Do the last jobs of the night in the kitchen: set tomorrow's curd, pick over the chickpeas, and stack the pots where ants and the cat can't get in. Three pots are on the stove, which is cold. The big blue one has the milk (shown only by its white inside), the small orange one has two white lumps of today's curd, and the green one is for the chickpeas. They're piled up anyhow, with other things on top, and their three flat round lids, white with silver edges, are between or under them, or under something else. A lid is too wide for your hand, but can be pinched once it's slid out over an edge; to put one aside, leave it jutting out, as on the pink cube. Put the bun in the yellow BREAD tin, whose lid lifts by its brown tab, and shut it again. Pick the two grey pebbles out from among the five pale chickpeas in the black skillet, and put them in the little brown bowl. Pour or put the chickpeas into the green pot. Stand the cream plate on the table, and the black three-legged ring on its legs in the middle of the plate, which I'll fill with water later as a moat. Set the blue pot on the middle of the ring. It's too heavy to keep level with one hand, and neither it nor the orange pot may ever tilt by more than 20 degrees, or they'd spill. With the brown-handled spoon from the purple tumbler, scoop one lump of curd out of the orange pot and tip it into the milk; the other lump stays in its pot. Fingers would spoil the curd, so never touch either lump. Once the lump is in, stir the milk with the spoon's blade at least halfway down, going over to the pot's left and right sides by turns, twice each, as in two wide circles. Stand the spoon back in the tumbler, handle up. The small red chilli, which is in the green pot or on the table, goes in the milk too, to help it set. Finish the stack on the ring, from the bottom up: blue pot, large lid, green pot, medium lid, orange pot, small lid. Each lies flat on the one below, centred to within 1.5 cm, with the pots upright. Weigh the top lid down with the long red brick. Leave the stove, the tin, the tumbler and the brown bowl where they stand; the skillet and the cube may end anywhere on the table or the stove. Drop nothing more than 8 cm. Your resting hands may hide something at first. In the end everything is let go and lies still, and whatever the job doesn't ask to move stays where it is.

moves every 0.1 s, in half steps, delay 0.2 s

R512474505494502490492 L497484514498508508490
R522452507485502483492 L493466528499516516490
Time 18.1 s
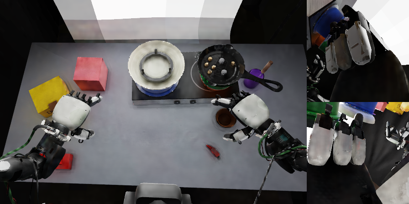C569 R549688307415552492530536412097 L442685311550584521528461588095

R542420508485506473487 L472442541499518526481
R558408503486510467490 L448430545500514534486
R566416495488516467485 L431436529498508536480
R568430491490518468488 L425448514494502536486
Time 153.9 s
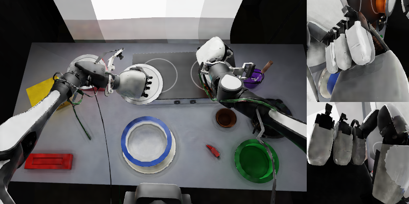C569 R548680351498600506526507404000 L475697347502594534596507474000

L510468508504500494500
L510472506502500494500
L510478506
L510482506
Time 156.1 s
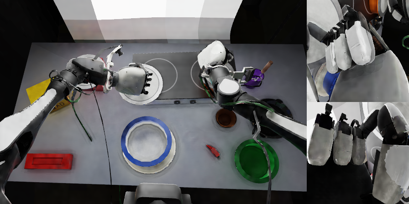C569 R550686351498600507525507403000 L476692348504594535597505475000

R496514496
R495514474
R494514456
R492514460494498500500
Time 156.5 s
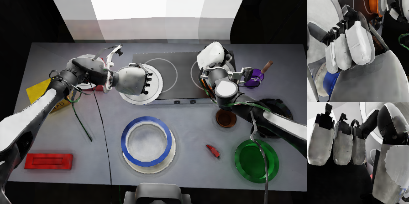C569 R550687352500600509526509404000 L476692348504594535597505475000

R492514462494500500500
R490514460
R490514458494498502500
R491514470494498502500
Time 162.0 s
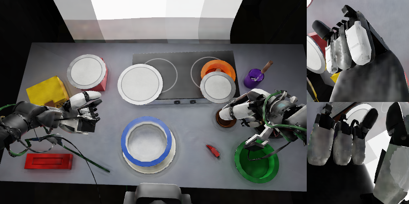C569 R545668305411521541458426448018 L446681324558516580491599487022

R516522505493530518506
R516524505493530516506
R512524509493528516506
R508526508491526516505
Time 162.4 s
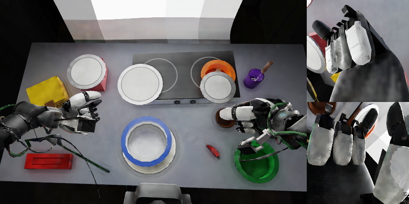C569 R547671307421509561462415463020 L446681324558516580491599487022

R504528510491528516506
R504528510491528514505
R504528508491526512506
R502528510489526515505
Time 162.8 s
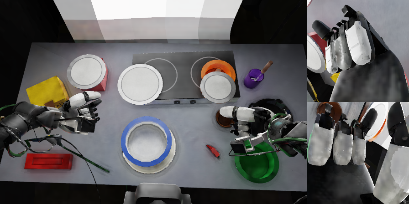C569 R548675309436503577468408477021 L446681324558516580491599487022

R502526508489526513505
R500526510489528513505
R500524510491528512505
R498526510491526512500
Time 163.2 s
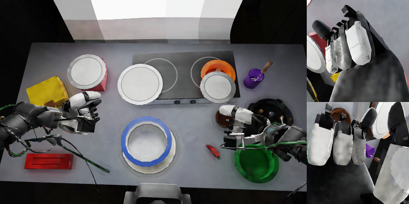C569 R549680311459504591478403494022 L446681324558516580491599487022

R496524508488526511500
R496522508488526511500
R496514506494514504500
R496510506496510502500
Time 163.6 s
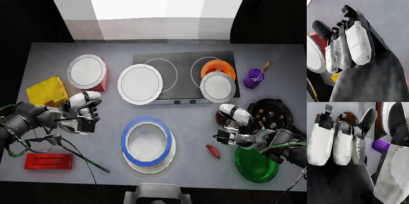C569 R549685313481509598489401507022 L446681324558516580491599487022

R500510508494514504500
R498510508494516504500
R498506508496510502500
R496506508496510502500
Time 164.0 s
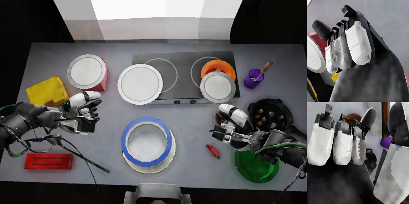C569 R549687314490513599494401512022 L446681324558516580491599487022

R501508512496516504500
R498504508498508502500
R496498506
R500494506
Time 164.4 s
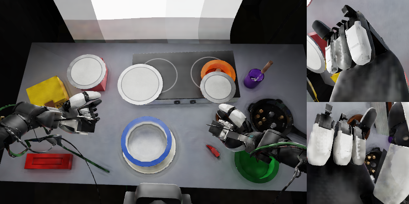C569 R549690314501518598501402517022 L446681324558516580491599487022

R502494508504496496500
R502494508504496496500
R502494506
R504496506
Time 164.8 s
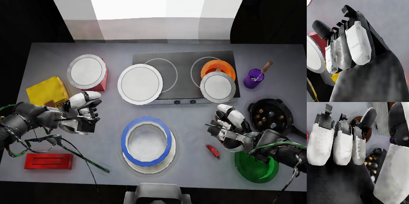C569 R548690314501518598501402518022 L446681324558516580491599487022

R502498504
hold
hold
hold
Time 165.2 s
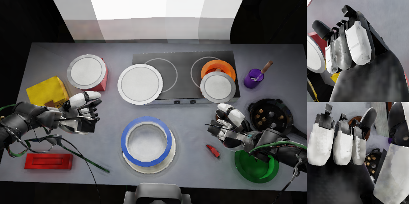C569 R548689315500517599500401517022 L446681324558516580491599487022

hold
R499500518
R498500536
R498500548
R496502542
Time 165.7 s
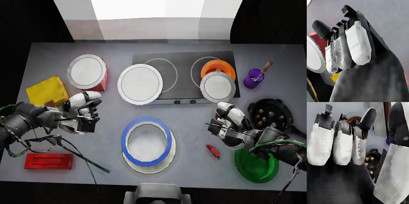C569 R549689317499516599498401516022 L446681324558516580491599487022

R495502530
R497502512498502500475
R498502502500500500475
R498502498500500500486
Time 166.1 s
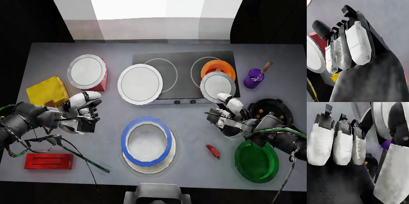C569 R548689324500516599499401516015 L446681324558516580491599487022

hold
hold
hold
R498476500
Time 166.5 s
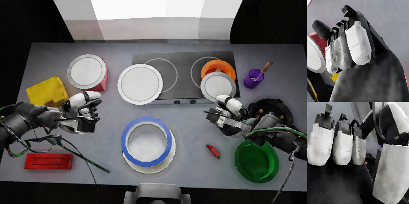C569 R549689324500516599499401516003 L446681324558516580491599487022

R498450500
R500458500
R508482502
R506498500
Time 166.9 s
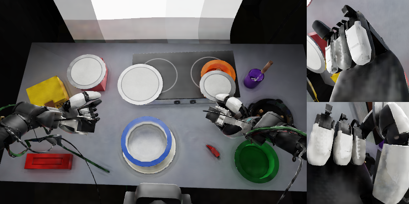C569 R547684324499516599499401516003 L446681324558516580491599487022

hold
hold
hold
R489482477500496502500
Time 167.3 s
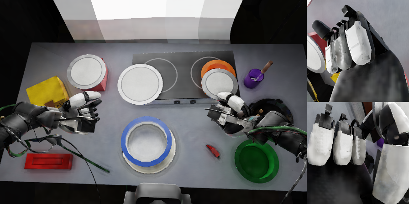C569 R548683325500516599499401516003 L446681324558516580491599487022

R478464455498492502500
R469446431498488500500
R466434424500488500500
R457450434502484500500
R450470450502482500500
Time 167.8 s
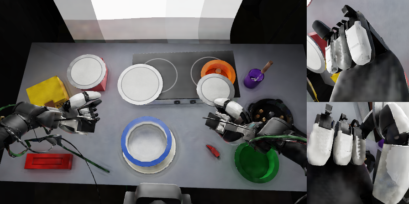C569 R541675313492518598498402518003 L446681324558516580491599487022

R456484466502484498500
R460512498502486500500
R463538526502488500500
R460554538500488500500
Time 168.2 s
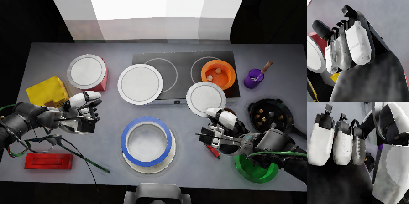C569 R533671306482517597496401516003 L446681324558516580491599487022

R460556542500488500500
R462558544500488500500
R464558544500490502500
R464560544500490502500
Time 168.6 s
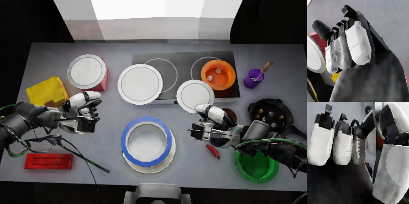C569 R528682314476516596494401516003 L446681324558516580491599487023

R464560542498490502500
R475542529498494502500
R483534517
R488534511
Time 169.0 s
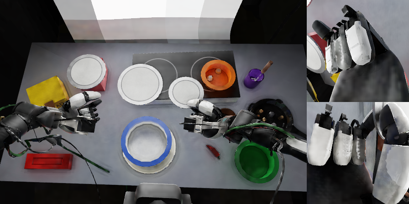C569 R522692322470516594494401515003 L446681324558516580491599487023

R496538506
R496538502
R496524500500498500528
R496510500500498500528
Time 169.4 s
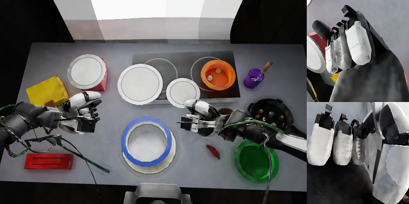C569 R522697323470517594495401516003 L446681324558516580491599487023

R500502502500500500521
R502500502500500500513
R502502502500500500509
R500500500500500500507
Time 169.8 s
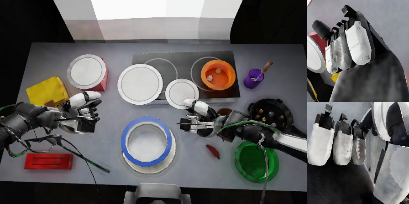C569 R521699323469516594494401515020 L446681324558516580491599487023

R500500500500500500506
R500500500500500500505
hold
R503500484
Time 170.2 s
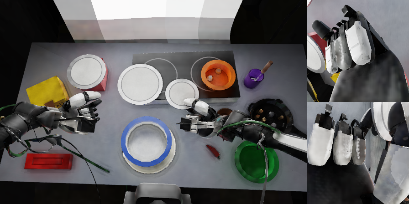C569 R521699323469516594494401515022 L446681324558516580491599487023

R507502472
R506502466
R507500480
R507498486
R507498486
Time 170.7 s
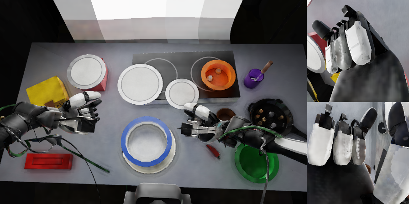C569 R522700319469517594494401516022 L446681324558516580491599487023

R505500482
R505500484
R505500484
R505500484
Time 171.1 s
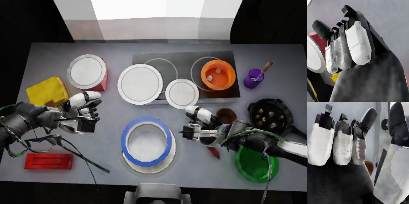C569 R523700316469517594495401516022 L446681324558516580491599487023

R505500488
R502500494
hold
hold
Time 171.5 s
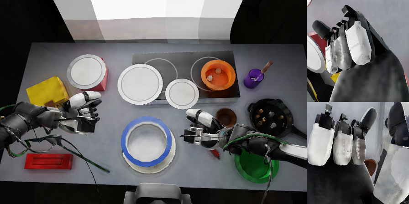C569 R524700314469517594494401516022 L446681324558516580491599487023

hold
R512490499496506508506
R524482499491512514506
R538476500487520519507
R544472504487524521507
R544472504487522521508
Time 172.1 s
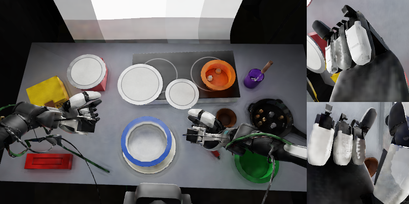C569 R526698313472519594503402521024 L446681324558516580491599487023

R542474504489522519507
R542476506489524519508
R538476506489520519507
R538476506487522519508
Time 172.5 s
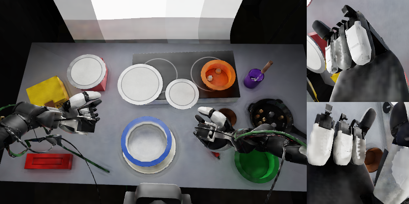C569 R533693313480523595519405527028 L446681324558516580491599487023

R540476506487524519507
R544476506487522519508
R546476506485524519507
R553474509483526523506
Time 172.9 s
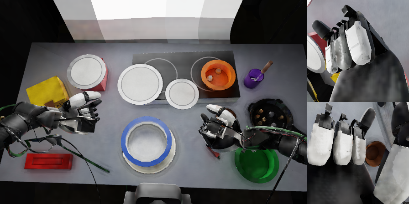C569 R538688312487528595534411531031 L446681324558516580491599487023

R553472511485526525506
R559474517483528527505
R559474519483528527505
R559476523481528527505
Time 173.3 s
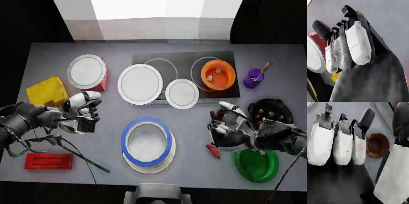C569 R546684313495536593551421533033 L446681324558516580491599487023

R557476525483526527505
R555478529485524527505
R556480531483524527505
R554484535483524527505
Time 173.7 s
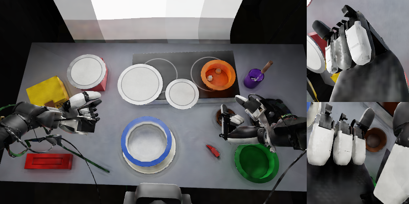C569 R558679318504548587573438531034 L446681324558516580491599487023

R554486537485524527505
R552492540485524529505
R552494544485522529505
R552496548485522527506
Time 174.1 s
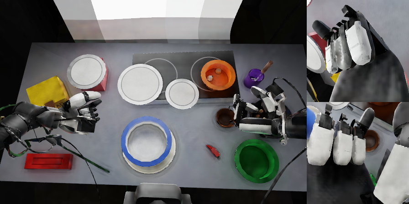C569 R567676324509558581586454524035 L446681324558516580491599487023

R553496552485522527505
R553496552485522527505
R548496548487520525505
R530498531495512516505
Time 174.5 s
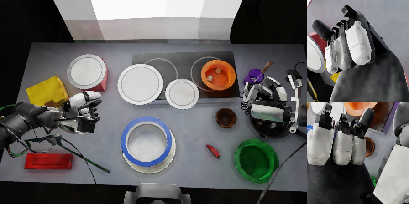C569 R580675334509571570597477511036 L446681324558516580491599487023

R523500527495510514500
R523502525491510514500
R525500525495510512500
R521496523496510510500
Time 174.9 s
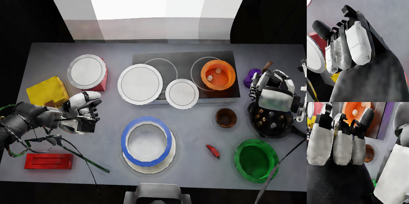C569 R586674340507576564599488502037 L446681324558516580491599487023

R513498513498506508500
R509500512498504506500
R508502510496504506500
R511500512498504506500
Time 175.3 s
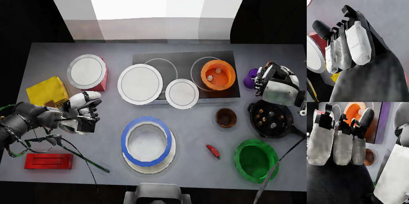C569 R589674343506578562600494497037 L446681324558516580491599487023

R511498512498504506500
R511500512496504506500
R511500512496504506500
R504498508
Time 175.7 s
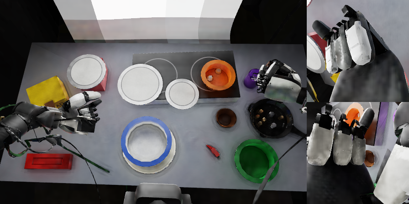C569 R592674345505580560600498494037 L446681324558516580491599487023

hold
hold
hold
R501518512502500500500
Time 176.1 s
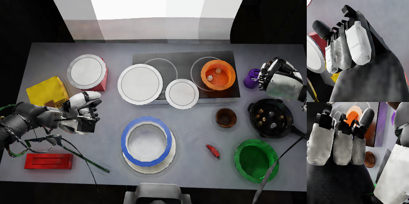C569 R592674346505580559600499493037 L446681324558516580491599487023

R501536526
R499546530
R495548530502500500500
R495532516502498500461
R494516506502498502461
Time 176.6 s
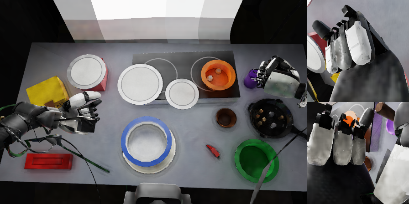C569 R594679352506579561600499492037 L446681324558516580491599487023

R496504500500498502478
R500500500500500500491
R500500500500500500491
R500500500500500500491
